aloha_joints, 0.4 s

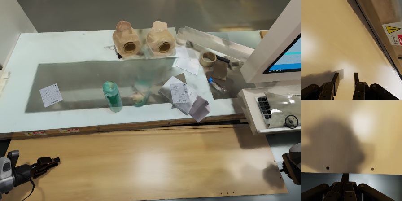R joints -62 5 9 -162 10 167 -153, 218 -641 22, 5 3 -100, 100 -2 5, 0. L joints -81 -23 127 -152 -51 142 59, 361 479 43, 42 -62 -66, 36 -56 75, 31. Camera 174 53 893, 50 -7 -86, -10 -99 3
[-1.418, -0.397, 2.208, -2.649, -0.893, 2.483, 1.034, 0.35, -1.085, 0.086, 0.159, -2.831, 0.179, 2.919, -2.667, 0.00]

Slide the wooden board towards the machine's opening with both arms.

[-1.446, -0.443, 2.276, -2.583, -0.803, 2.450, 0.989, 0.35, -1.062, 0.028, 0.205, -2.938, 0.238, 2.900, -2.664, 0.00]
